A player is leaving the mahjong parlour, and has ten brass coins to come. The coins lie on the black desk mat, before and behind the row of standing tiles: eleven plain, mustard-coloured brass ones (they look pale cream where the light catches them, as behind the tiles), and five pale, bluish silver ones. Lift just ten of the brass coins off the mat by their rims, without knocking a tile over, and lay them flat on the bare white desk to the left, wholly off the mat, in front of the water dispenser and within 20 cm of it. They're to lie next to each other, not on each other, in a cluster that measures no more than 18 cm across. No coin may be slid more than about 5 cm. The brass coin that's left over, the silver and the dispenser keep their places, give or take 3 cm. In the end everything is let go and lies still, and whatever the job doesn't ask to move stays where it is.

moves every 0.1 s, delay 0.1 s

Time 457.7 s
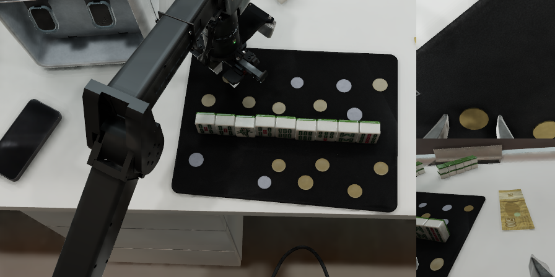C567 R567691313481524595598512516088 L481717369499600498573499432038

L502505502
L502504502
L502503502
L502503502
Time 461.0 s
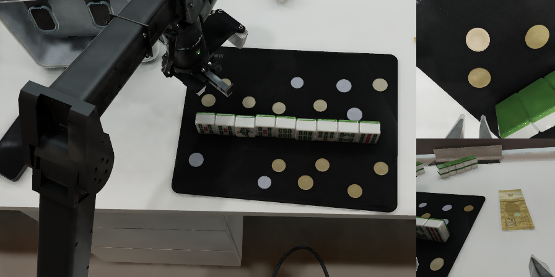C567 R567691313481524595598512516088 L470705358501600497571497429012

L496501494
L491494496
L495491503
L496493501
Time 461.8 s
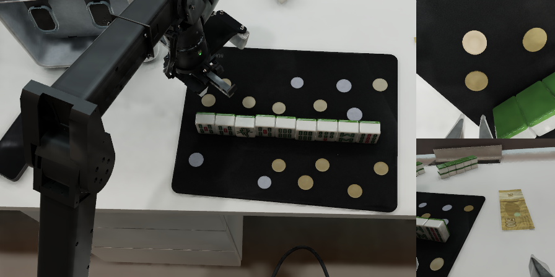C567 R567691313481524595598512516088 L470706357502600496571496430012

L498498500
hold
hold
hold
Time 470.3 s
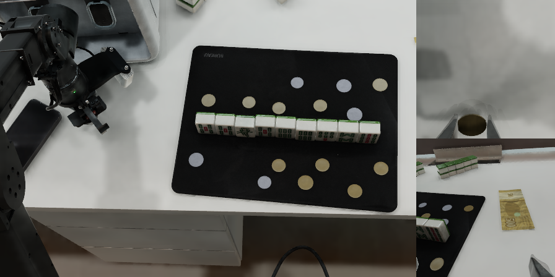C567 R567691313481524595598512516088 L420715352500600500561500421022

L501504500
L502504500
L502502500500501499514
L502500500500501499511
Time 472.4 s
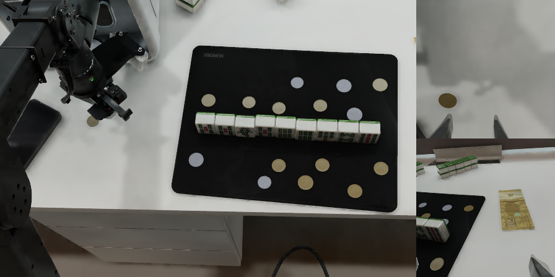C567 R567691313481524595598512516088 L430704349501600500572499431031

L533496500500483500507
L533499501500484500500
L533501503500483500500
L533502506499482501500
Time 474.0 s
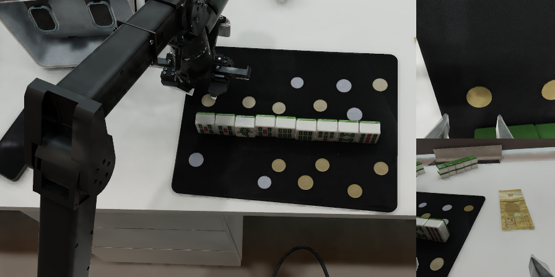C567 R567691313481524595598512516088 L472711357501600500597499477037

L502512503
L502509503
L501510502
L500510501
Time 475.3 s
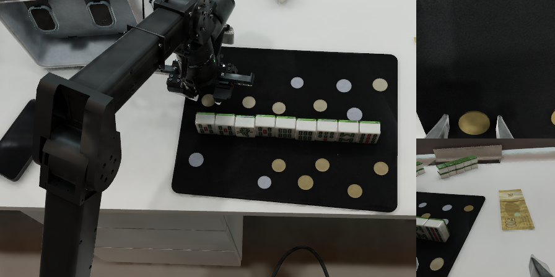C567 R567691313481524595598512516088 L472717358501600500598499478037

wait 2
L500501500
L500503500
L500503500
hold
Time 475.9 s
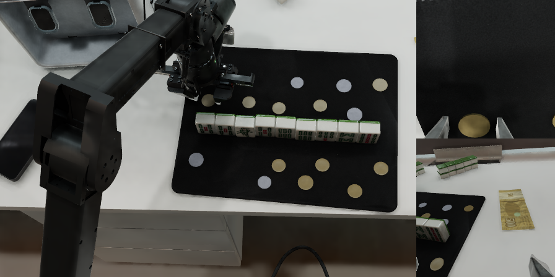C567 R567691313481524595598512516088 L472718358500600500598500478037

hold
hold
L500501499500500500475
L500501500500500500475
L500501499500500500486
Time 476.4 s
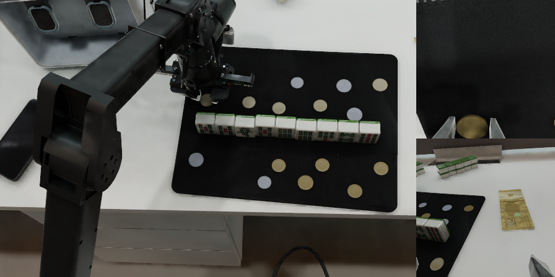C567 R567691313481524595598512516088 L472718358500600501598501478025

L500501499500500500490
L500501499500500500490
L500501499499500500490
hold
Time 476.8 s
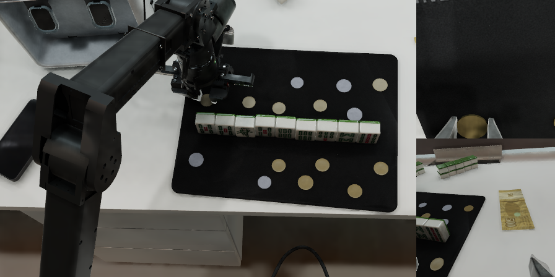C567 R567691313481524595598512516088 L472718358500600501598501478024

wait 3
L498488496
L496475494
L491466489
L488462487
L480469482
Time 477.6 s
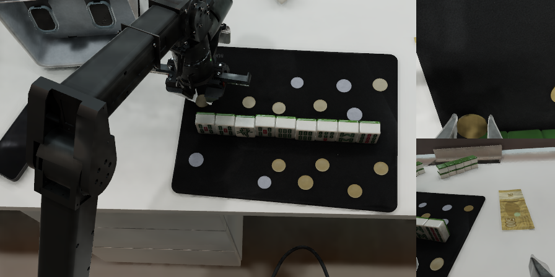C567 R567691313481524595598512516088 L470711355499600499598501478024

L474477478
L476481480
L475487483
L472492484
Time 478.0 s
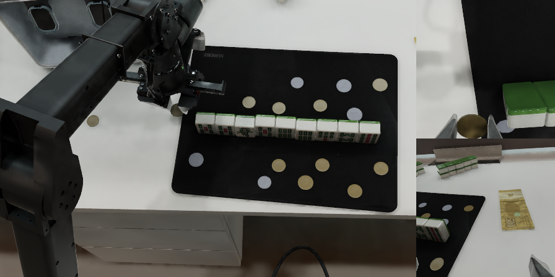C567 R567691313481524595598512516088 L462705348498600498598501479024

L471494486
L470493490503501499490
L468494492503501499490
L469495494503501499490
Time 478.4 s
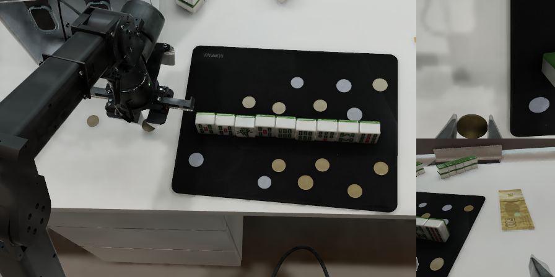C567 R567691313481524595598512516088 L448704341499600498598501479024

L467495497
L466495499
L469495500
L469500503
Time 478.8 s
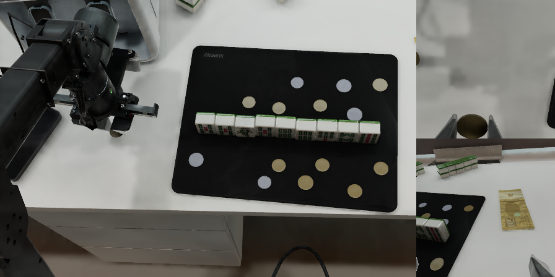C567 R567691313481524595598512516088 L435704339499600499598501480024

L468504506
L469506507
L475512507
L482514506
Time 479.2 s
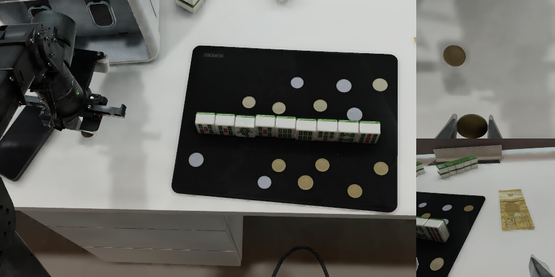C567 R567691313481524595598512516088 L422707341499600499598500480024

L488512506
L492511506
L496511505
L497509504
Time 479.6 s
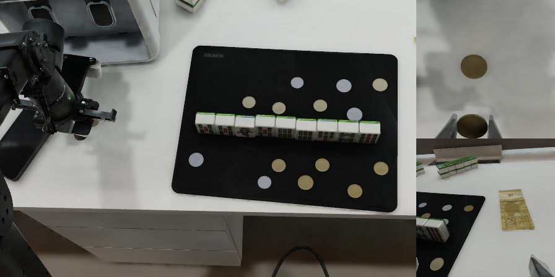C567 R567691313481524595598512516088 L418713342500600499598500479024

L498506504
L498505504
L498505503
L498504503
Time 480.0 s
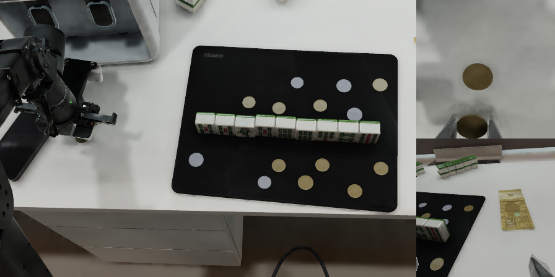C567 R567691313481524595598512516088 L417716342500600499598500479024

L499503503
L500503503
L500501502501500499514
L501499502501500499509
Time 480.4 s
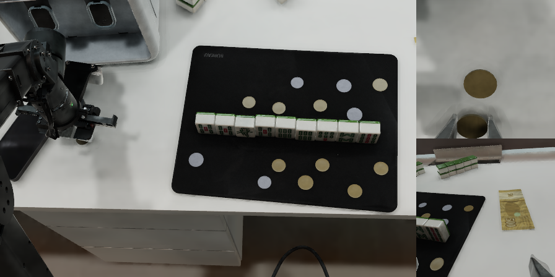C567 R567691313481524595598512516088 L417718343500600499598500479025

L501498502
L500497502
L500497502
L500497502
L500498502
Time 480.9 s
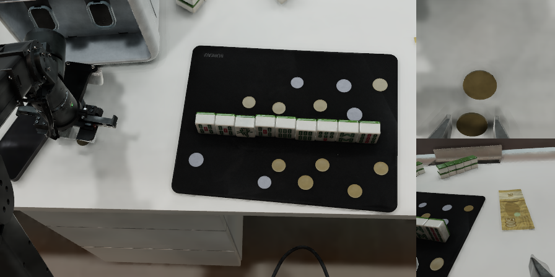C567 R567691313481524595598512516088 L417719343500600499598500479033

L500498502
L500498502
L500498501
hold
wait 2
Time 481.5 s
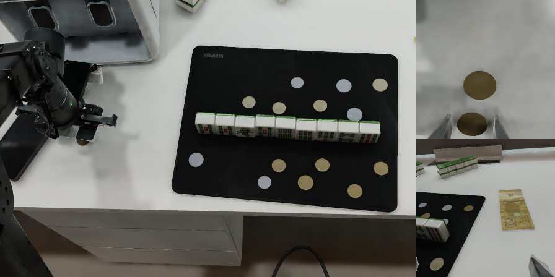C567 R567691313481524595598512516088 L417718343501600500598499479033

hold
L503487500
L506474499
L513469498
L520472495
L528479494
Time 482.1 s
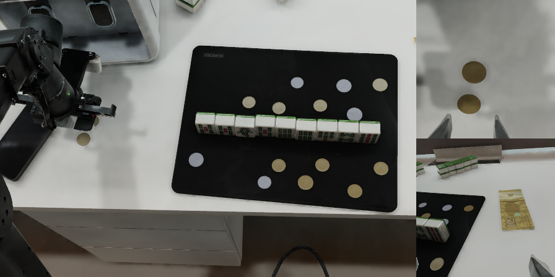C567 R567691313481524595598512516088 L420709344501600502598500478033

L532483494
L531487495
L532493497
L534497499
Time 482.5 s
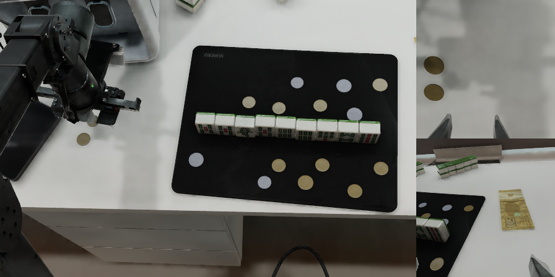C567 R567691313481524595598512516088 L432703342501600501597499477033

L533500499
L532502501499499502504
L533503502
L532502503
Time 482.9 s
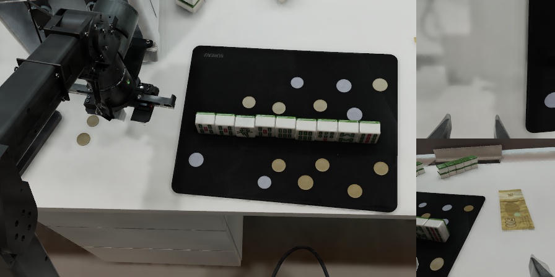C567 R567691313481524595598512516088 L446702343501600501597499477034

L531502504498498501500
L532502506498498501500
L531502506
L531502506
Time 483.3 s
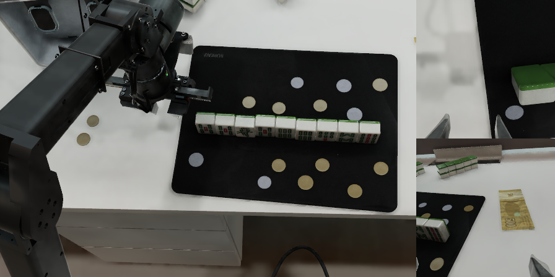C567 R567691313481524595598512516088 L459702345501600501597499477035

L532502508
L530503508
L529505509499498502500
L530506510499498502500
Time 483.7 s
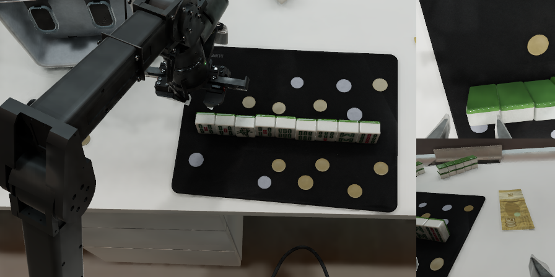C567 R567691313481524595598512516088 L473702349502600501597499477035

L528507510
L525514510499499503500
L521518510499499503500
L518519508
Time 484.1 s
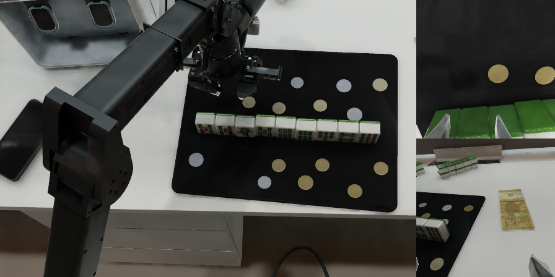C567 R567691313481524595598512516088 L485705353501600501597499477035

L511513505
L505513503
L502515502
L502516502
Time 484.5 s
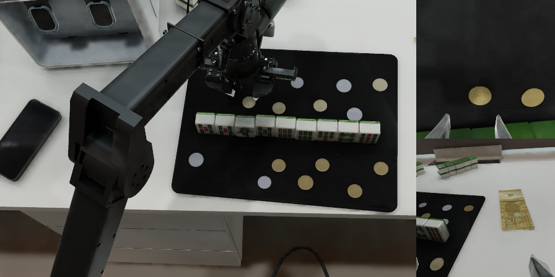C567 R567691313481524595598512516088 L489710355501600500597499478035

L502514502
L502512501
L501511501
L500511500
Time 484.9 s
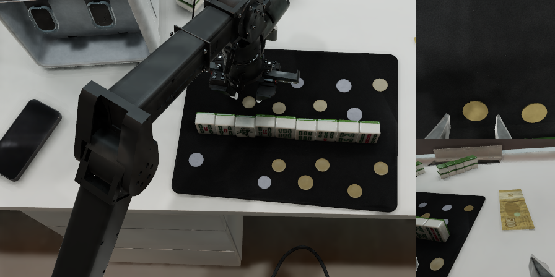C567 R567691313481524595598512516088 L490714356501600500598500478035

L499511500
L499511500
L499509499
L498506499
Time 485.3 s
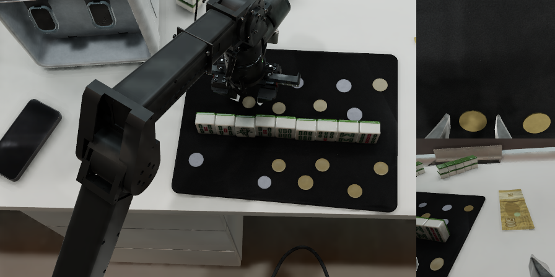C567 R567691313481524595598512516088 L491717356501600500597500478035

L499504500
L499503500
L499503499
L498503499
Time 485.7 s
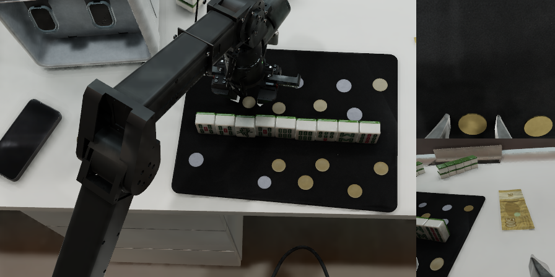C567 R567691313481524595598512516088 L491717356500600500598500478035

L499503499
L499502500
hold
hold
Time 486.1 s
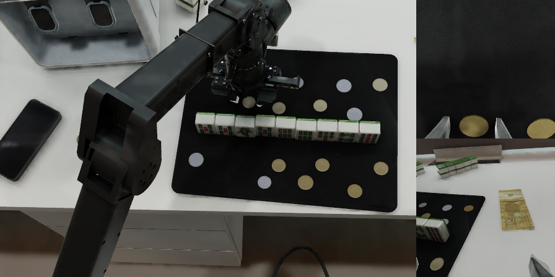C567 R567691313481524595598512516088 L490718356499600500598501478035

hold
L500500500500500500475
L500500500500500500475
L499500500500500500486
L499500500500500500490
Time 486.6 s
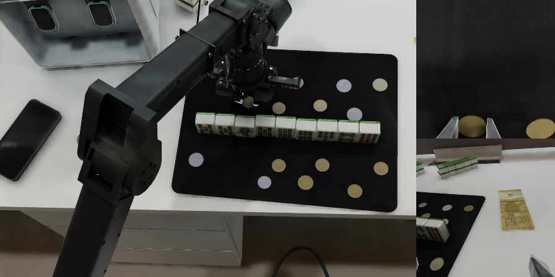C567 R567691313481524595598512516088 L491718356499600500598501478022

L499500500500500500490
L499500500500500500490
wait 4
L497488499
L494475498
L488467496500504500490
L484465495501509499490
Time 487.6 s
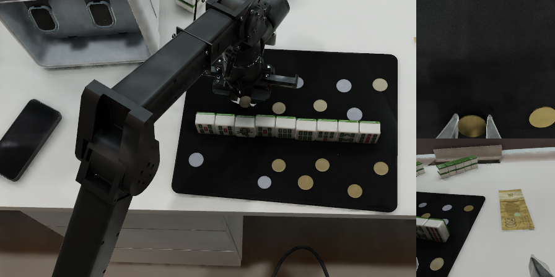C567 R567691313481524595598512516088 L489714355498600499597501478022

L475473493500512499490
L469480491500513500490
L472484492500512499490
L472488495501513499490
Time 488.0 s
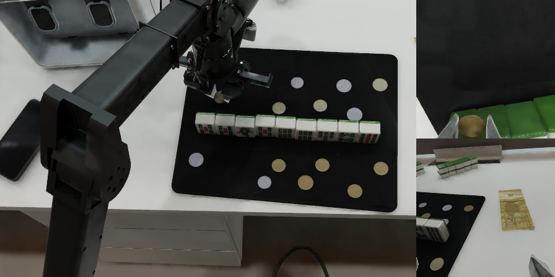C567 R567691313481524595598512516088 L478705353498600499594501466022

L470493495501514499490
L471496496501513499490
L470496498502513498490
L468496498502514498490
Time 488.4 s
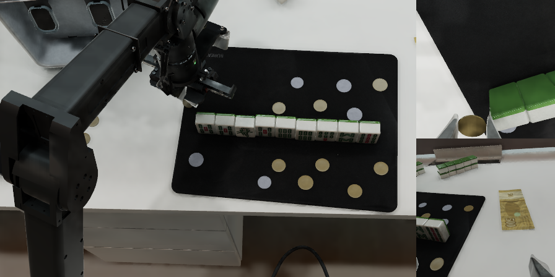C567 R567691313481524595598512516088 L465704351498600498588501452022

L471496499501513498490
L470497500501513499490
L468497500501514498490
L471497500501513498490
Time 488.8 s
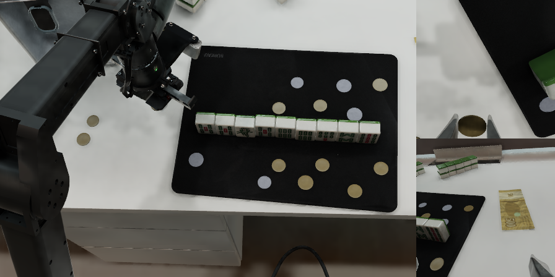C567 R567691313481524595598512516088 L451703350499600499579500439022

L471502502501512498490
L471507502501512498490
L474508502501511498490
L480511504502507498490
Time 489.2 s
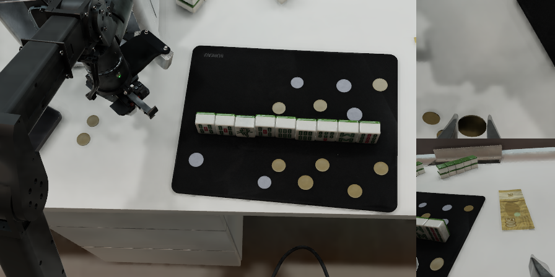C567 R567691313481524595598512516088 L440705350499600498572499430022

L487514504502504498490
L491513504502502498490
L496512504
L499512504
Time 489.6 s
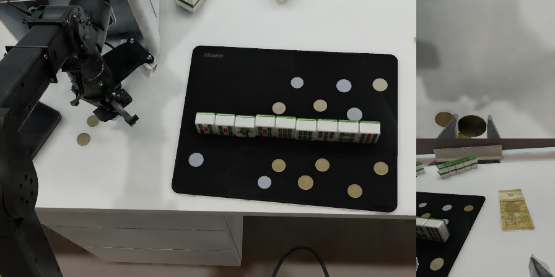C567 R567691313481524595598512516088 L431711351499600499568500427022

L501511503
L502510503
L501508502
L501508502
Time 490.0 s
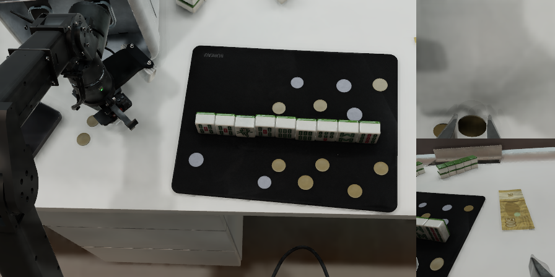C567 R567691313481524595598512516088 L430715351499600500568500426022

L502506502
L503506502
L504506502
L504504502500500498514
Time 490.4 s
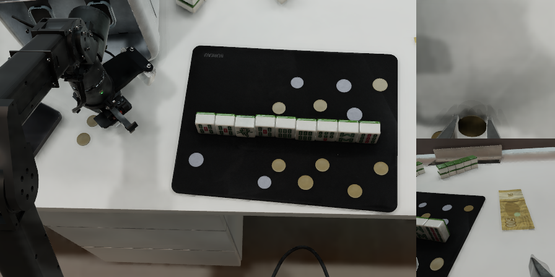C567 R567691313481524595598512516088 L430717351499600500568501426022

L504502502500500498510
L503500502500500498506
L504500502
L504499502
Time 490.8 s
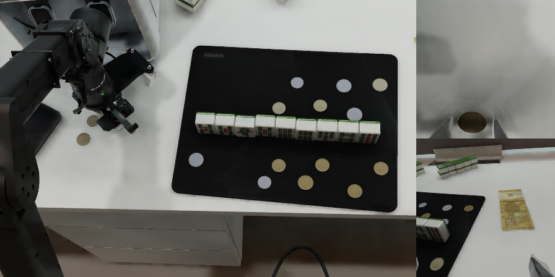C567 R567691313481524595598512516088 L430718351499600500568500426031

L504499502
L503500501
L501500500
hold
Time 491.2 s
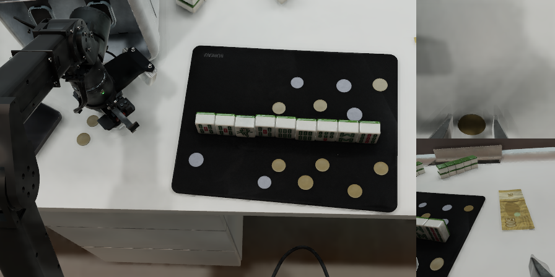C567 R567691313481524595598512516088 L430718351501600500568499426031

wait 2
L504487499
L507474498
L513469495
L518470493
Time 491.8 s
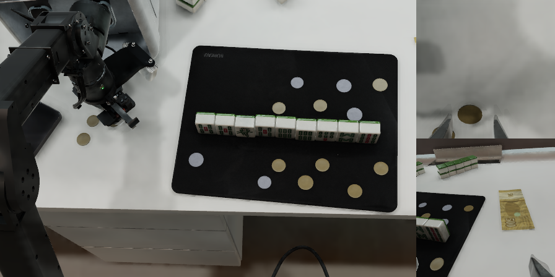C567 R567691313481524595598512516088 L431715351501600499567499426031

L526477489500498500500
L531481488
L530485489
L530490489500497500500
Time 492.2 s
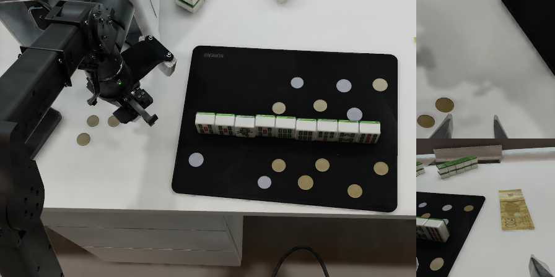C567 R567691313481524595598512516088 L442705348501600500567499426031

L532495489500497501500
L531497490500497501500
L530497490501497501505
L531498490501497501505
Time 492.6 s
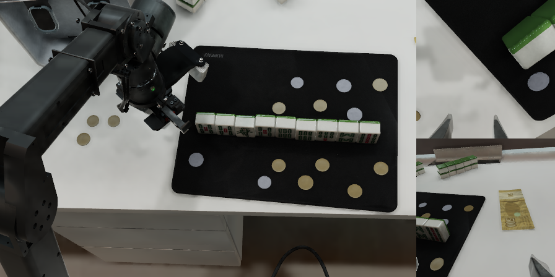C567 R567691313481524595598512516088 L455703343501600499569498427032

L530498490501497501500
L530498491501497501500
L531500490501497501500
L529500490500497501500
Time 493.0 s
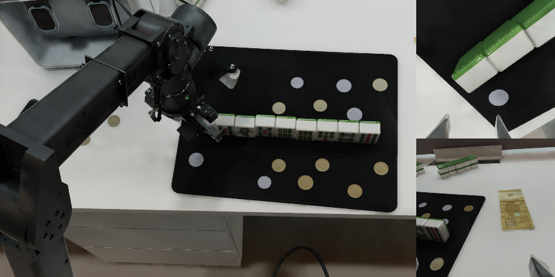C567 R567691313481524595598512516088 L468703338501600500570499429035

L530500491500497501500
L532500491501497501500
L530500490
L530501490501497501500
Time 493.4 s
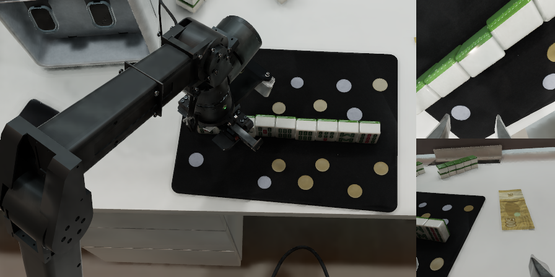C567 R567691313481524595598512516088 L481703334501600500571499430035

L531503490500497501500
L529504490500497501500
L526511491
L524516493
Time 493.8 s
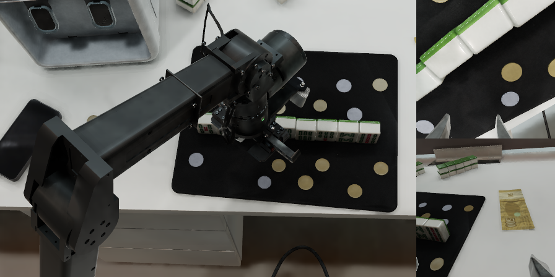C567 R567691313481524595598512516088 L491704330501600499572499431035

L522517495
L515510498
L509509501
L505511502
